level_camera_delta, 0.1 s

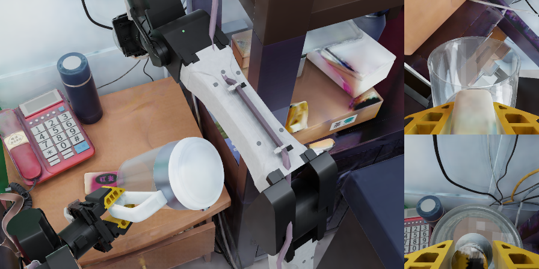R -111 564 599, -35 58 74, 90 0 43, 30. L -147 790 380, 65 13 75, -46 -72 52, 26. Camera 916, 0 83 55, 100 0 0

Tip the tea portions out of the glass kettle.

R500500500500500500470 L502493499501499513474
